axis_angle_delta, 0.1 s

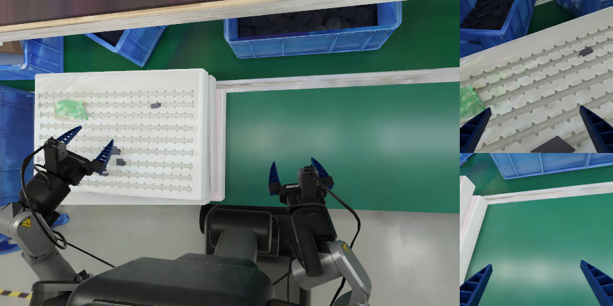R 260 -196 166, 72 22 -66, 10 -97 -21, 102. L 337 353 276, 74 -26 -62, -37 -93 -6, 102. Camera 300 -198 995, -1 22 -98, 0 -98 -22

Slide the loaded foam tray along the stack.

right position: 0.7 0.5 0.3; rotation: 0.72 0.67 -0.17 2.8
left position: -0.3 1.1 -0.2; rotation: 0.64 0.33 -0.69 3.0
